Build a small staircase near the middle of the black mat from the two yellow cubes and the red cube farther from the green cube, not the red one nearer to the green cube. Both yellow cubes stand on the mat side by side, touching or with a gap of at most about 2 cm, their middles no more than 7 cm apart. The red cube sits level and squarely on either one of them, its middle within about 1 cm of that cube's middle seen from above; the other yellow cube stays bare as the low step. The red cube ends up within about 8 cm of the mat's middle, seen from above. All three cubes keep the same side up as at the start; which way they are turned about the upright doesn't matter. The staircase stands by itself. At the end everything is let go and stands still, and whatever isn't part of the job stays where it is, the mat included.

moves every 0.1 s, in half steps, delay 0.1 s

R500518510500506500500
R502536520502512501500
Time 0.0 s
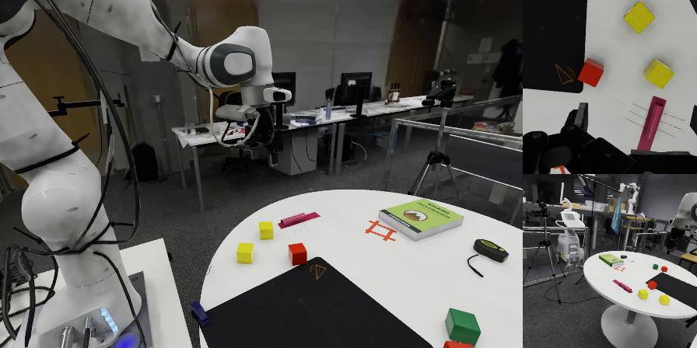C522 R500568426505600496443506582090e398473363

R502560535502518501500
R503578547502522501500
R502588554504524501500
R501568543504518501500
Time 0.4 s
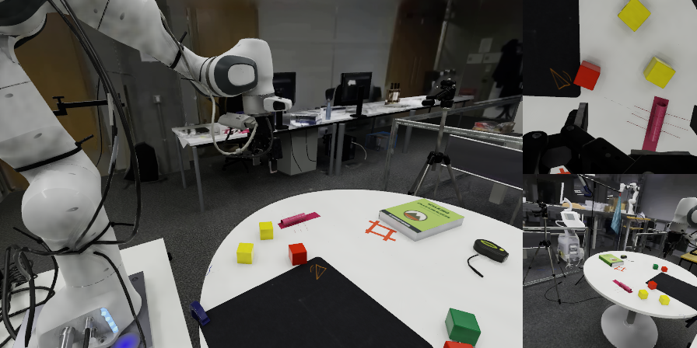C522 R500576430504600496449506586090e402473366

R501568540504518501500
R501568543504520501500
R499576548504522501500
R498566543503518500500
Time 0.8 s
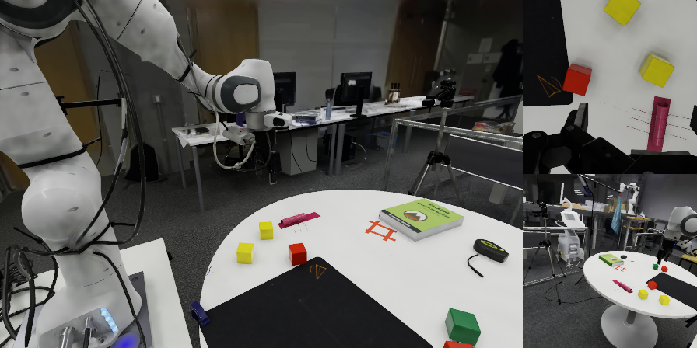C522 R501587435503600496456505590090e409473371

R498572543503520500500
R501576543503520500500
R503584544503522500500
R502570535502518501500
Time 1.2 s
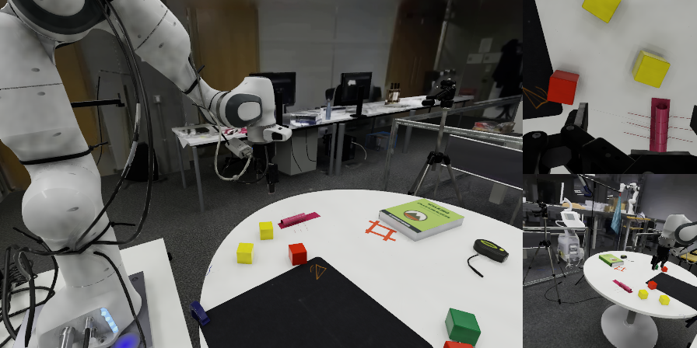C522 R500598441502600498465503593090e416475376

R503574534500518500500
R505576535501520498500
R508582540501522498500
R508568535501518498500
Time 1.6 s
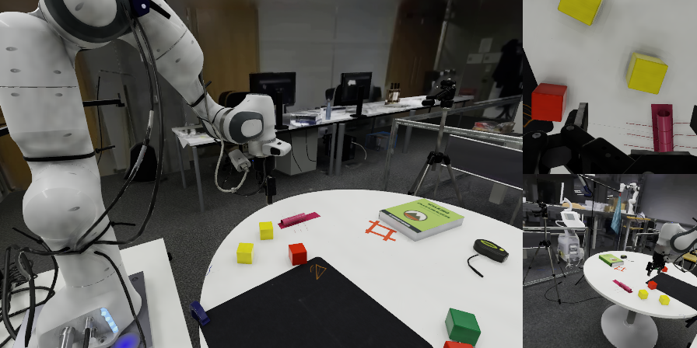C522 R500609445500600498473502596090e423477381

R509570533500516500500
R511564530501516498500
R511562527501516498500
R511556525501514498500
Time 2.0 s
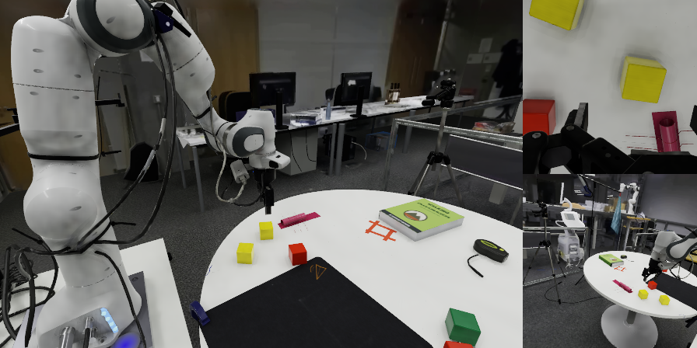C522 R500620448500600499481501598090e430481386

R512548520498514499500
R512532517498510499500
R513524513500508497500
R511520512500508497500
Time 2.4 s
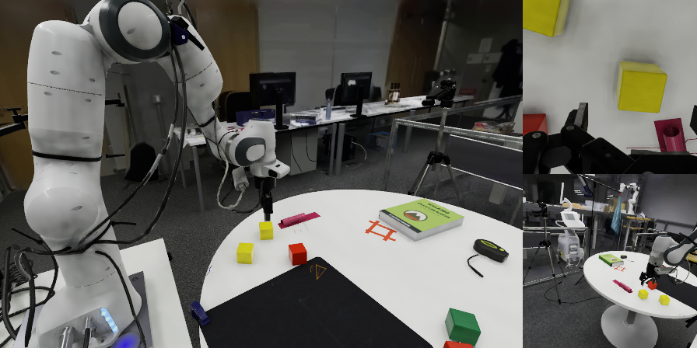C522 R500627450499600500486500599090e435484389

R511520509500508497500
R511520509500508497500
R511520509500508497500
R509520508500508497500
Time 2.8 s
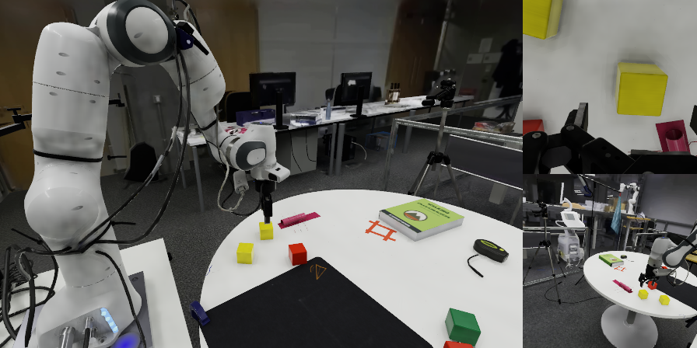C522 R500631451498600500489500599090e437485391

R509516508500506497500
R509510508
R511506506
R511502506
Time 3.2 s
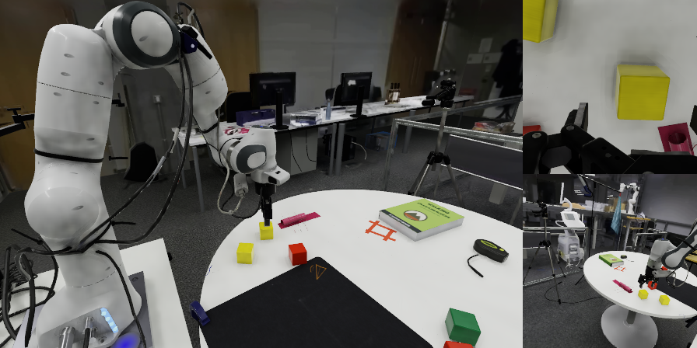C522 R500633451498600500491499600090e438486392

R511500506
R509500505
R508500506
R506500505
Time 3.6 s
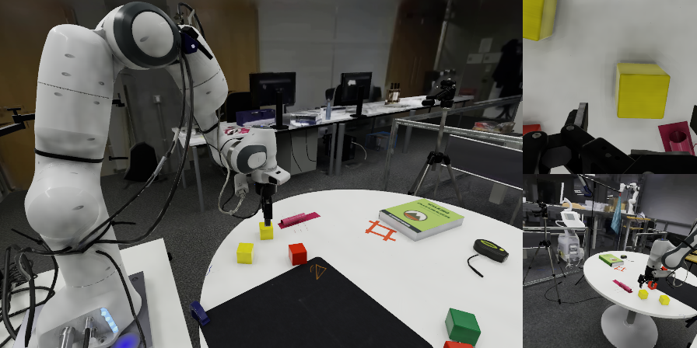C522 R500633451499600500491500600090e438486392

R505500504
hold
hold
hold
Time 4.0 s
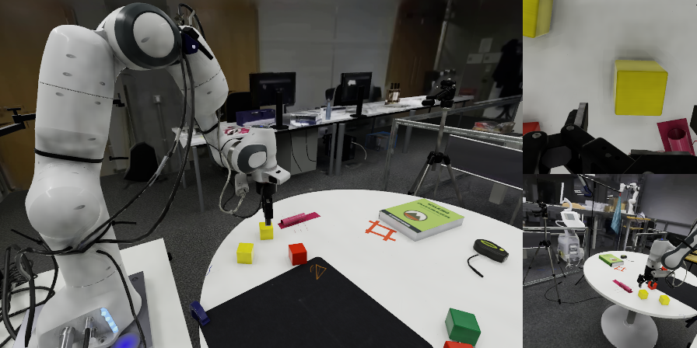C522 R501633452500600500492500600090e438487393

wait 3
R499520504
R499536507
R499540507
R499544504
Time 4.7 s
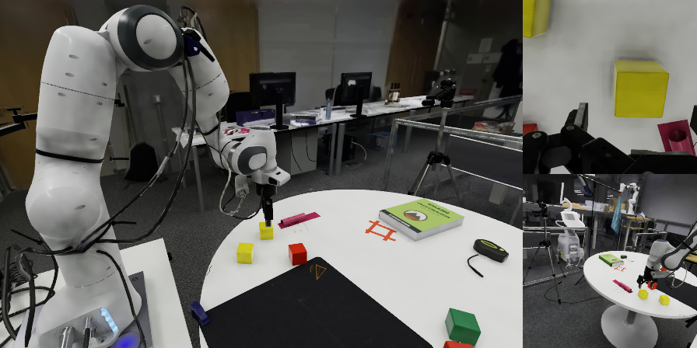C522 R501635452500600500492500600090e439488393

R500540503
R502534501
R502528501
R499522502
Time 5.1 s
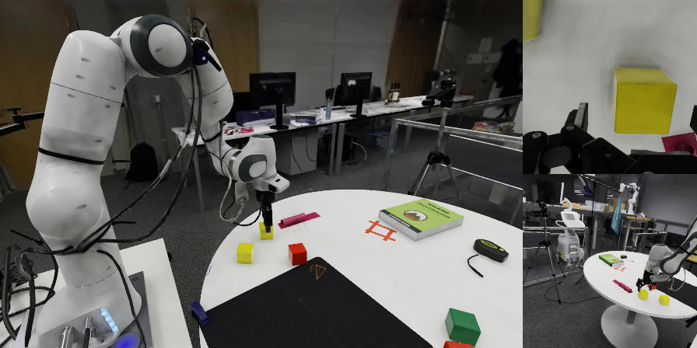C522 R500641452500600500492500600090e442491396

R499514502
R500514500
R498514499
R498516496
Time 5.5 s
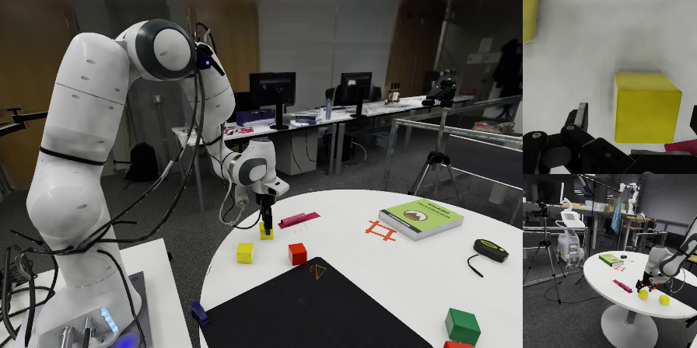C522 R500644452500600500492500600090e444492397

R497514497
R497508497
hold
hold
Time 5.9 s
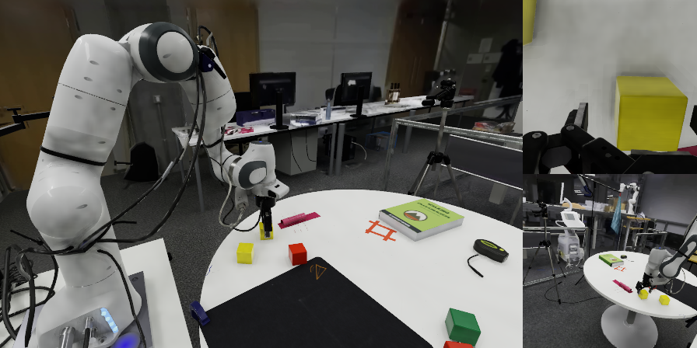C522 R500645452499600500492500600090e444493398

hold
hold
R500498500500500500460
R498498499500500500460
R498498499500500500460
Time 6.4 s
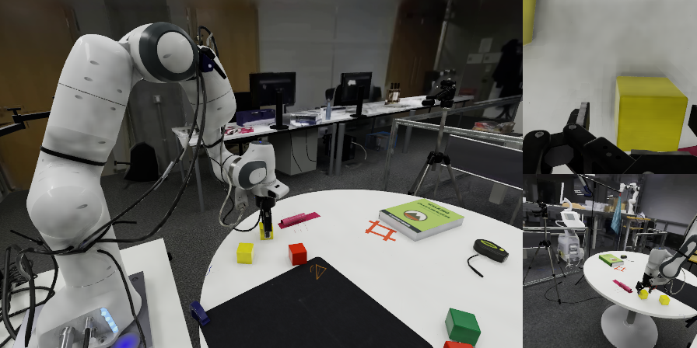C522 R500646452500600500492500600083e445493398

R498498499500500500460
R498498499500500500460
R498498499500500500460
R498478499500500500460
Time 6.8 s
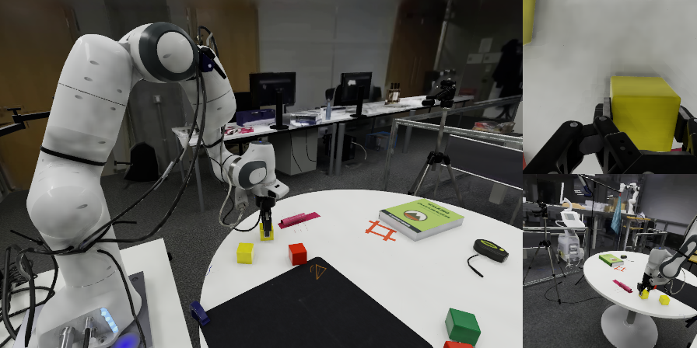C522 R500645452500600500492500600051e444493398

R498460499500500500460
R502424478500498500460
R503392456
R503396427497492503490
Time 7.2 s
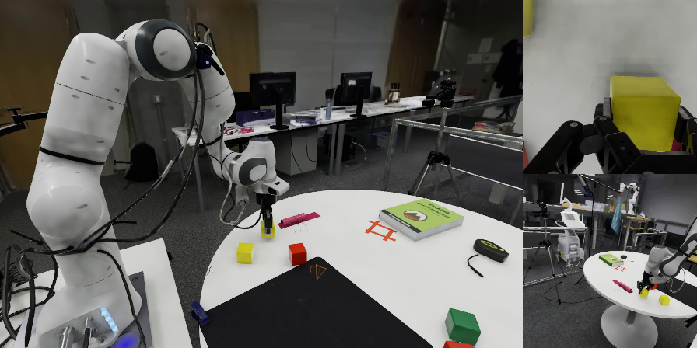C522 R502641452501600501492499600051e443491396

R502412403497488503490
R496434392499484504490
R488458415501488506490
R486474416499486507490
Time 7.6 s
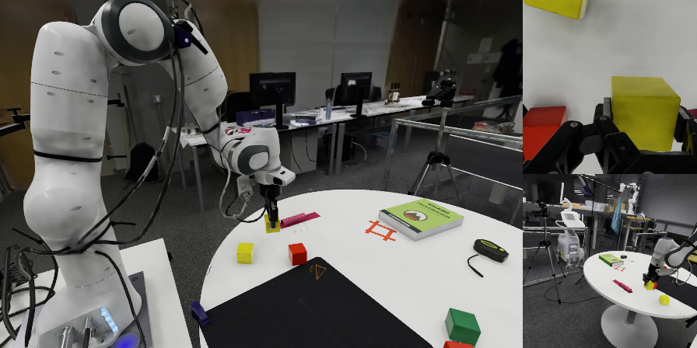C522 R505630441503600500489501599051e437484388

R489480416501486506490
R494482407501484506490
R496484424501486506490
R498484421502486504490
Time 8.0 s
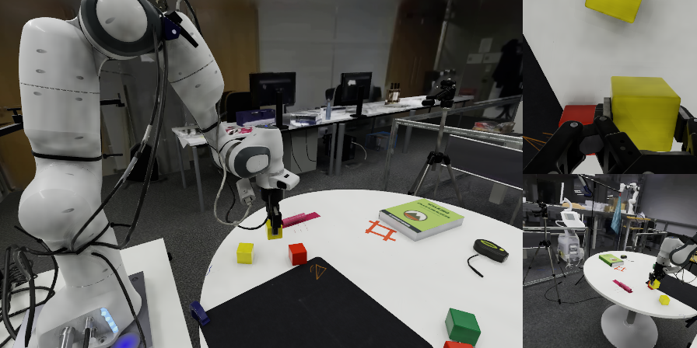C522 R506628429501600499484501599051e434482383

R501486418502486504490
R501488408503484503490
R500488425503486503490
R501488423503486503490
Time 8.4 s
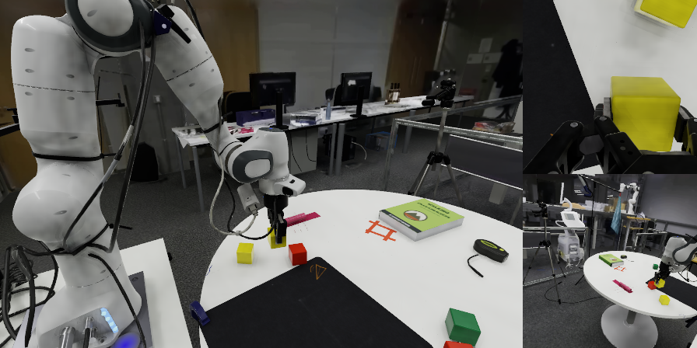C522 R508628418500600498478502598051e433480379

R504488420503484500490
R506488411503484500490
R505488429503486500490
R504488426504486501490
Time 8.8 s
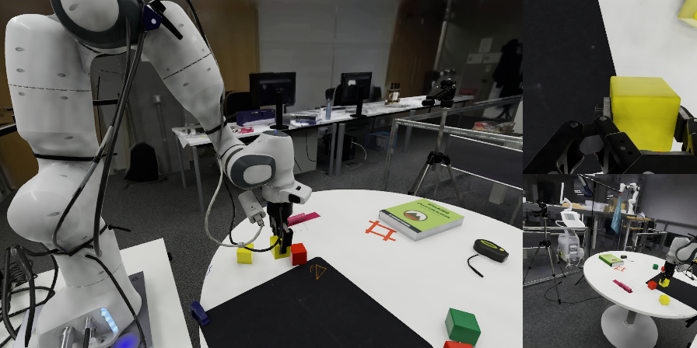C522 R510628406500600498473502596051e433480376

R506488424506486499490
R507490413506484499490
R505490429504488498490
R506490427504486498490
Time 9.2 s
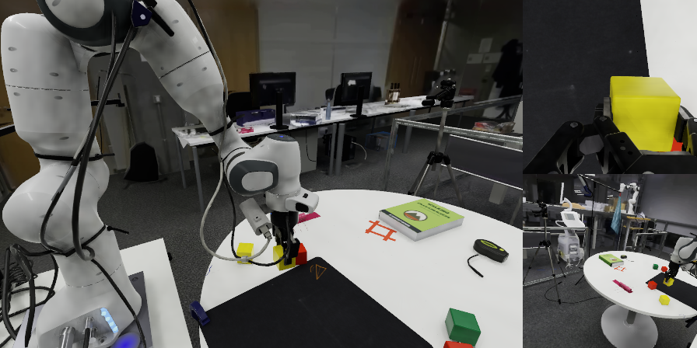C522 R513628392499600498468501595051e433479373

R506490424504484498490
R509490414504484498490
R505490431504486498490
R507492428503486500490
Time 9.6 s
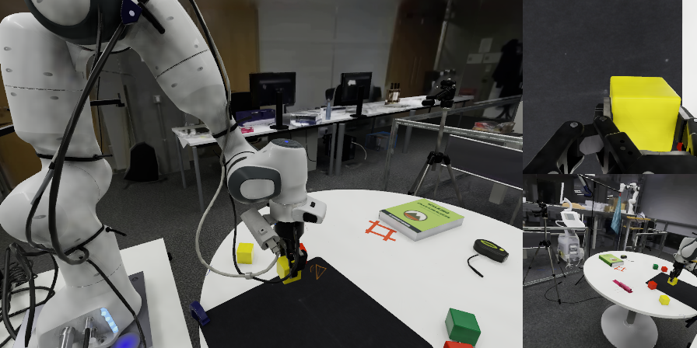C522 R515628381499600498463501593051e433479370

R509494427503486500490
R512496416503484500490
R509496432506488499490
R512506432506486499490
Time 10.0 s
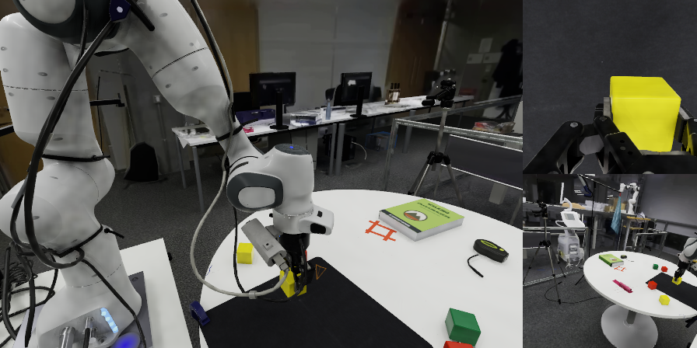C522 R516627371500600498458502591051e433479368

R516516430504484501490
R519526420503484500490
R521524437503486500490
R521538450503488500490
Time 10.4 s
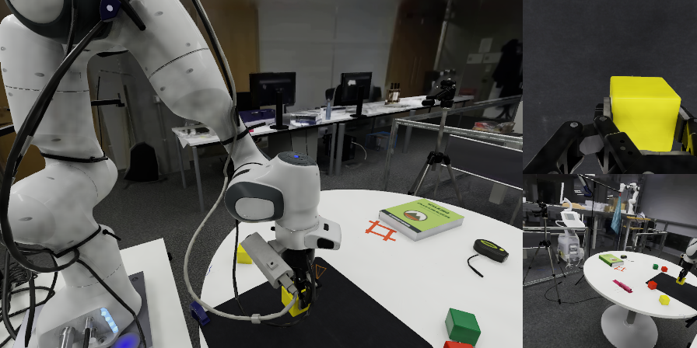C522 R516629358499600498453501588051e436480365

R521548465504490498490
R520552473504490498490
R518548476503492500490
R514544486503492500490
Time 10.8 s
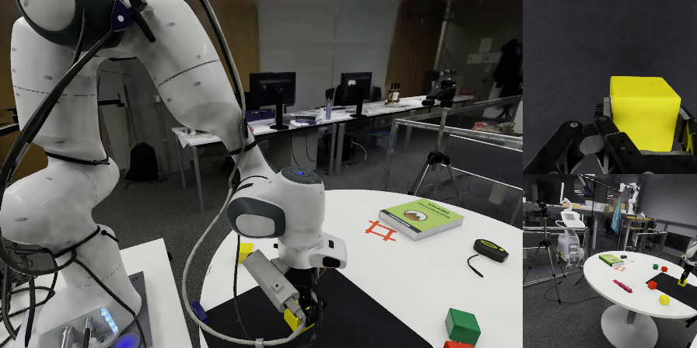C522 R517635354499600498451501587051e441482364

R512538495504494498490
R508532499504496498490
R507526501504496498490
R507522501504496498490
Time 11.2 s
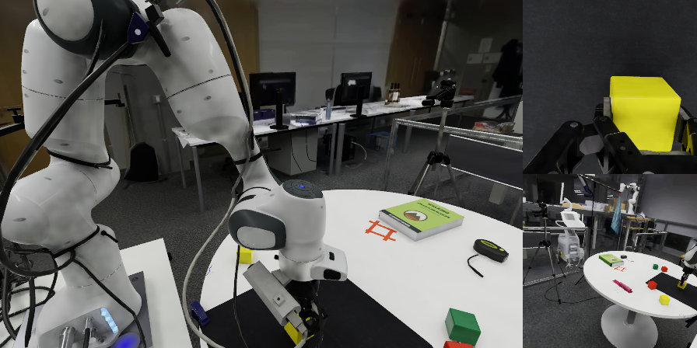C522 R517640353499600498450502586051e445485363

R508520499504496498490
R508520499504496498490
R508520499504496498490
R510516500504496498490
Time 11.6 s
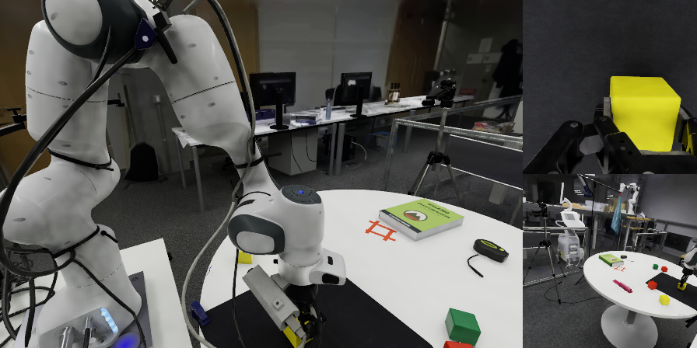C522 R517643353499600498449502586051e447486363

R510512500504496498490
R510506500505496497490
R511504499505496497490
R511502499504496498490
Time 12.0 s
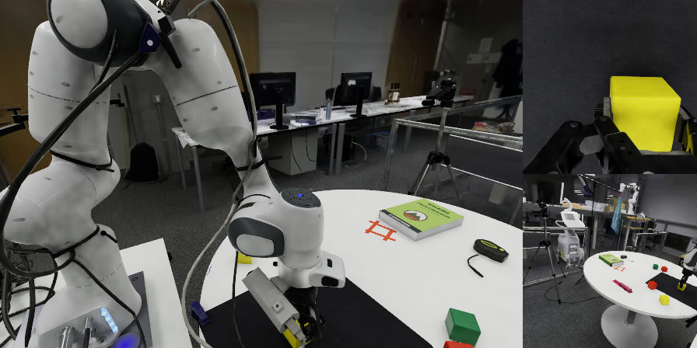C522 R517644353499600498449501586051e449487363

R508502499
R508504499
R504504501
R503502500
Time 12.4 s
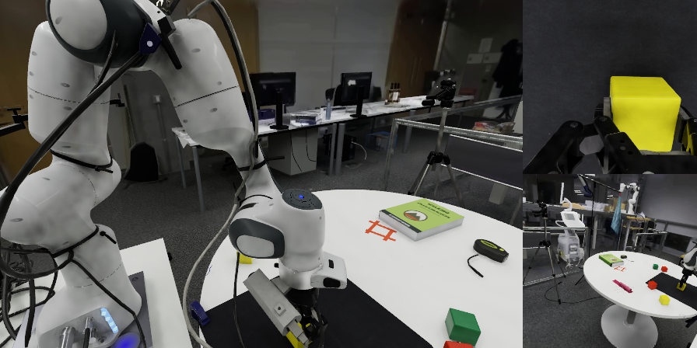C522 R518644353500600499448501586051e449487362

hold
hold
hold
hold
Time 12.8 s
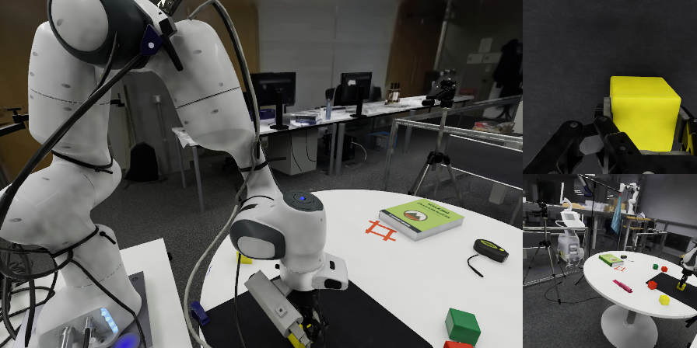C522 R518644352500600499448500585051e449488362

hold
R499500502500502500539
R499498502500502500539
R499492502500502500539
R499484502500500500532
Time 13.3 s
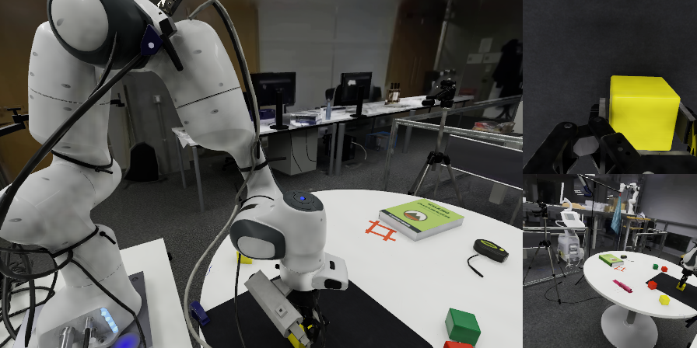C522 R518644352500600499448500585067e449487362

R499462502500500500523
R496442502500500500514
R482418522502506501505
R467400540500512503500
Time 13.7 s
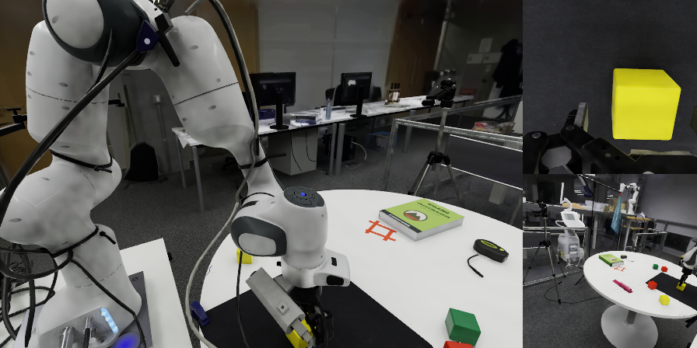C522 R520641353501600500448501585090e447486362

R448412563500520503500
R432428579499524504500
R421448586499526504500
R432466560496520505500
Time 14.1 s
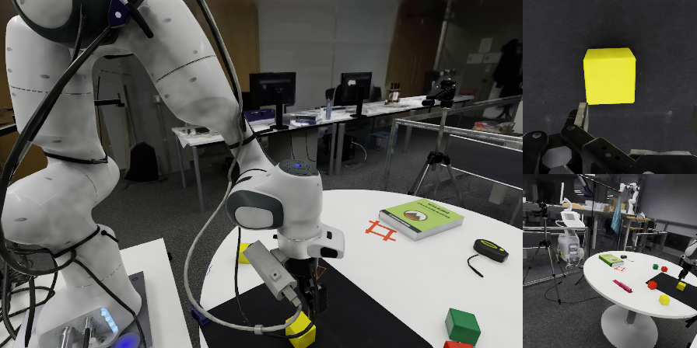C522 R516630363502600501456500590090e436480365

R434478557496520505500
R435484560497522503500
R432486573497524503500
R443486559497520503500
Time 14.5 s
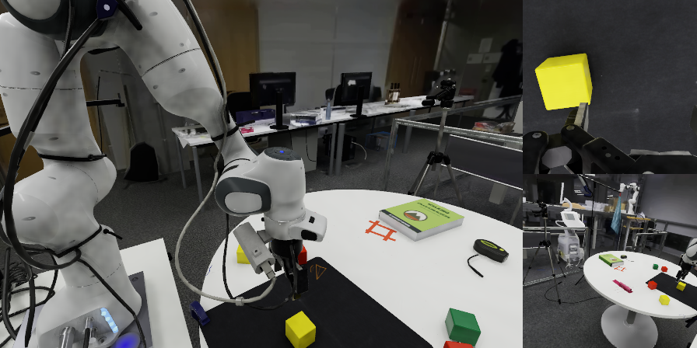C522 R511628372501600501464499593090e430478367

R443488562497520500500
R444488565497522500500
R439490574497524500500
R450490557497520500500
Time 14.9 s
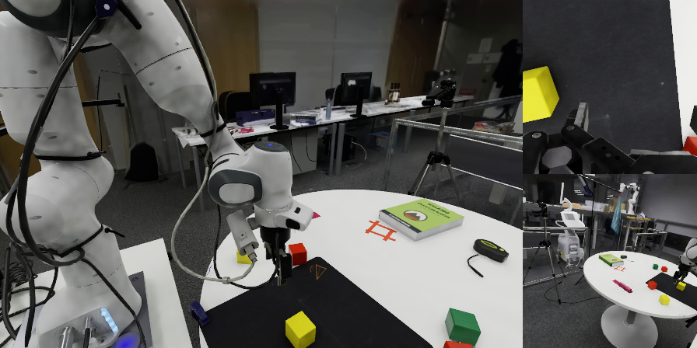C522 R504627382499600501473499596090e426476369

R449492559497520497500
R447492560497522497500
R441492571497526497500
R451492556497520497500
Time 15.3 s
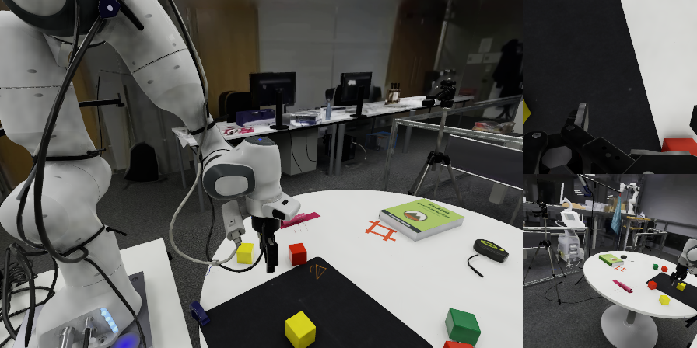C522 R499627392499600501482499598090e423476371

R450494557497520497500
R449494559497522497500
R444496568497524497500
R454496553497520497500
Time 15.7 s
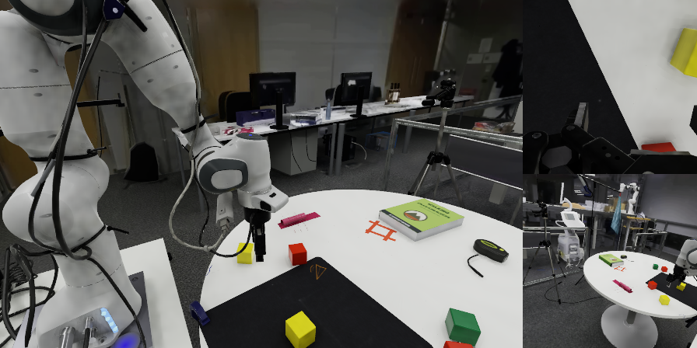C522 R493627403499600501492499600090e421475373

R456500550497520497500
R460502542497520497500
R461506541497518497500
R462508536497516497500
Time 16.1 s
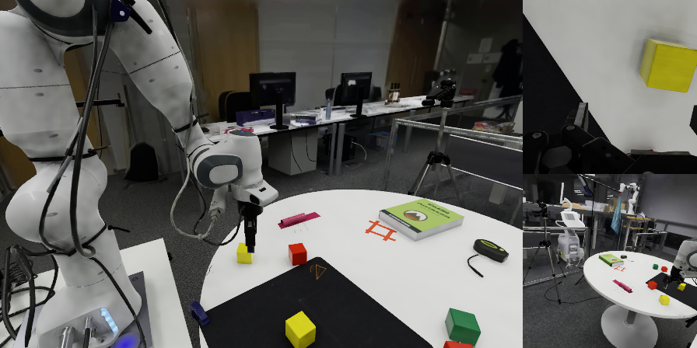C522 R488628412499600501501499600090e420475375

R466508532497514497500
R472508521498512499500
R477512515498510499500
R481516510498510499500
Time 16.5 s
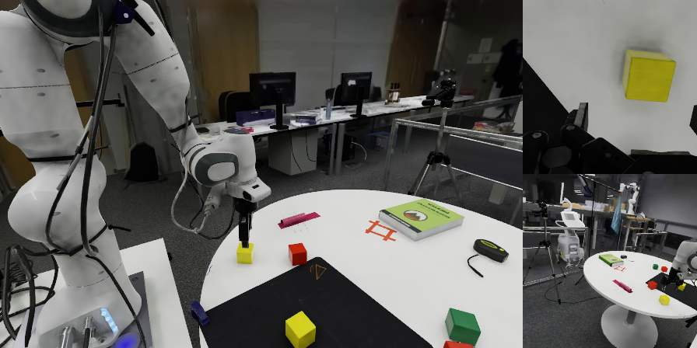C522 R485628417499600501506499600090e419475376

R481520510498510499500
R481522510498510499500
R480522512497510500500
R481520510497508500500
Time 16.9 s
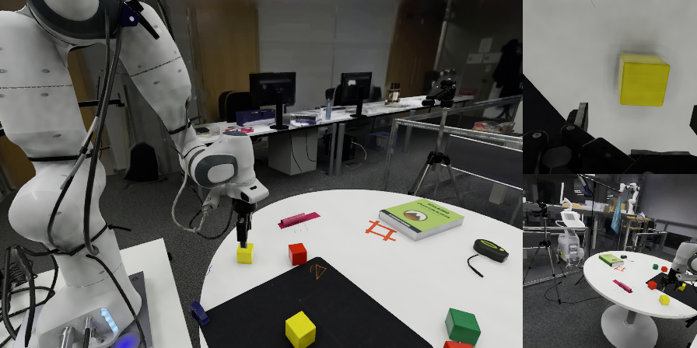C522 R484630419500600501510499600090e421476377

R484514507497506500500
R488510505
R492506504
R492504504
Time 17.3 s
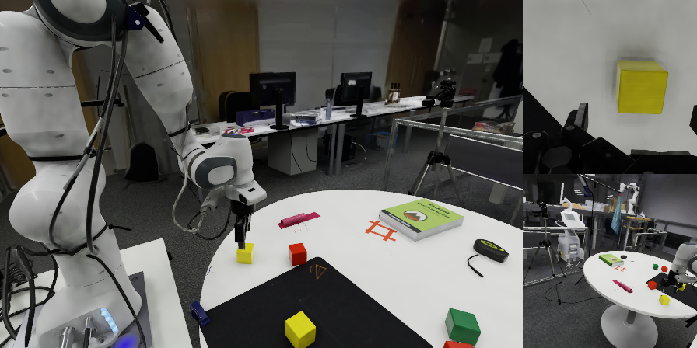C522 R483631419499600501512499599090e422476378

R492504504
R492504504
R493504502
R496504499
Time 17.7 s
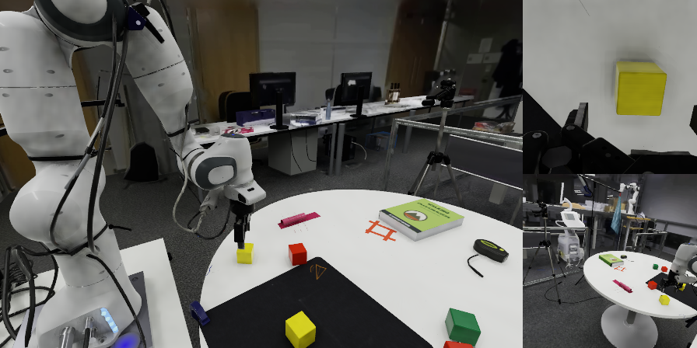C522 R482631420499600500512500599090e422476378

R498502496
R499500494
R501500496
hold
